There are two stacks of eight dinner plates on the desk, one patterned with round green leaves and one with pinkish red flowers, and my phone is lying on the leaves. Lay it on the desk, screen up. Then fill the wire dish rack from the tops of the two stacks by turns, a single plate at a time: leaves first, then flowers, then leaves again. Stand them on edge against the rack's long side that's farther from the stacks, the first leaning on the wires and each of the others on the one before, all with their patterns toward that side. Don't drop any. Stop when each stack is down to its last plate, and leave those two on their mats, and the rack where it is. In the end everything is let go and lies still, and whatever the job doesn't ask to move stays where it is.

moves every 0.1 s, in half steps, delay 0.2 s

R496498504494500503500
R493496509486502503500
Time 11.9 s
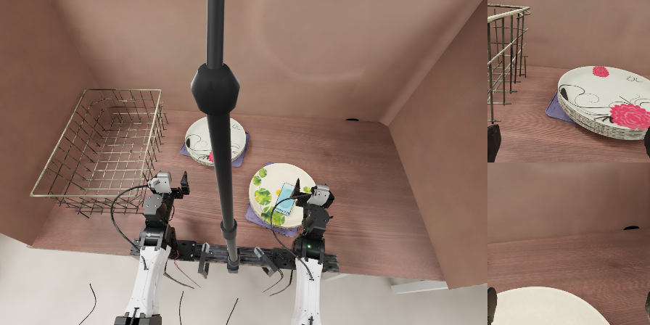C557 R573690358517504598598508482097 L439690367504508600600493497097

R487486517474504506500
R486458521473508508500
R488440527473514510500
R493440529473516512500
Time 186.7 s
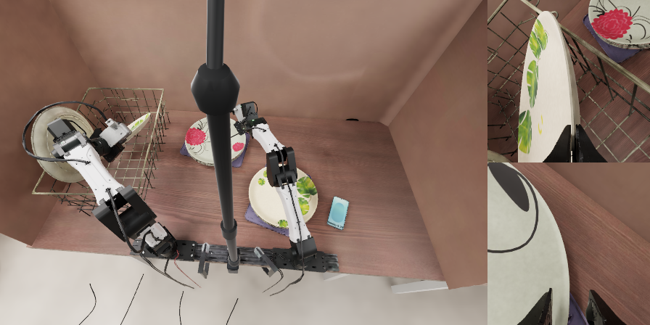C557 R505720456474570567583481552020 L399663385521562575569545443003

L512518505482452478498
L507520505484450479498
L503520506484448481498
L501520506482448482498
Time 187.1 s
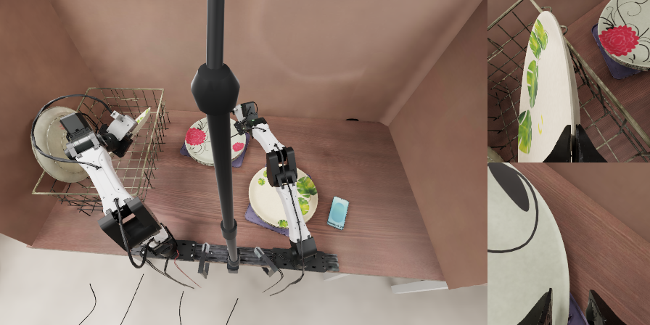C557 R505720456474570567583481552020 L406659387515561578581538455003

L497522506482448484498
L491520509483448487498
L487518509483448491498
L485514509483450493498
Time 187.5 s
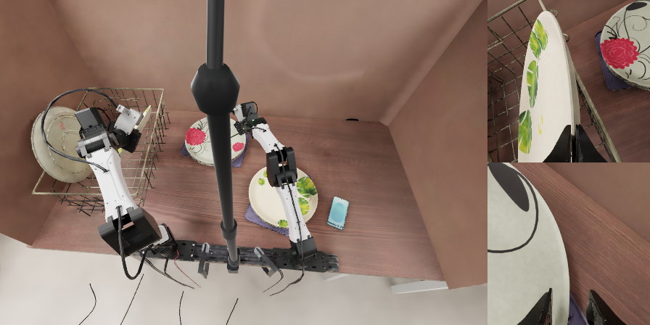C557 R505720456474570567583481552020 L412657389509563577590529466003

L481510512484452497498
L477508514482454500498
L475518516478456502498
L472530521476458502498
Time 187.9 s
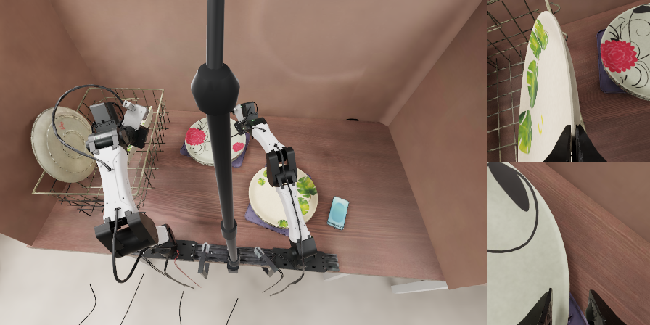C557 R505720456474570567583481552020 L416656391502567575595523477003

L470536521474462502498
L470534519474464504498
L469530517479466508498
L469528517481468508498
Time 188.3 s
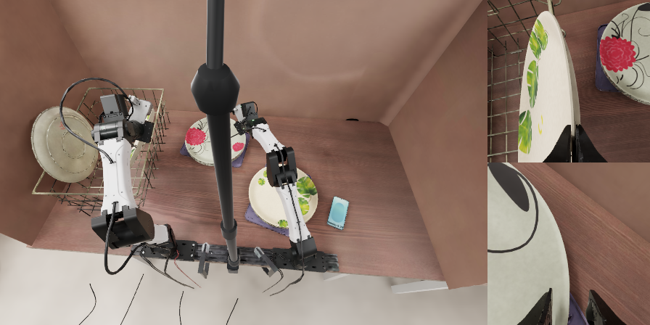C557 R505720456474570567583481552020 L419657393498573569597518484003

L469528513483470510498
L467528511483474510498
L465528507485476509498
L464526505487478511498
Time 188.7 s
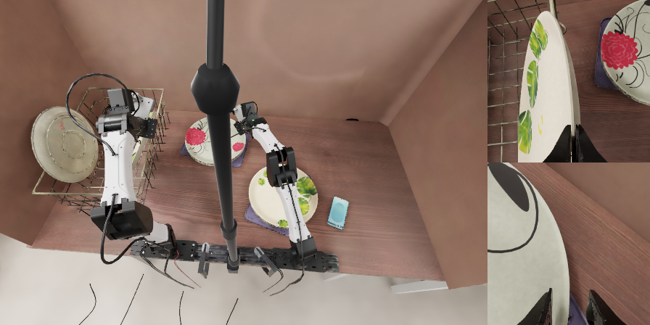C557 R505720456474570567583481552020 L420658395495577564598516489003

L464524505489480511498
L466524505489482511498
L466524505489482511498
L468524503491484511498
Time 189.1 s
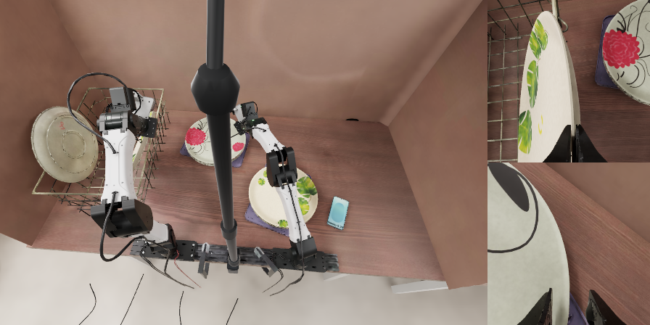C557 R505720456474570567583481552020 L420658396493577563598516491003

L474514498493488509498
L482506496497492508498
L488504497499494506498
L492504499
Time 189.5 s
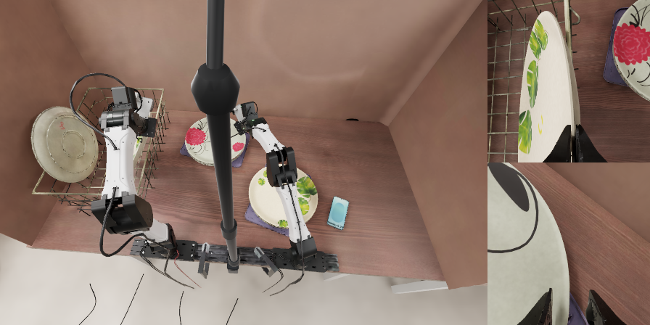C557 R505720456474570567583481552020 L417660396488579559598518496003

L498504500
hold
L502504500
L502504500
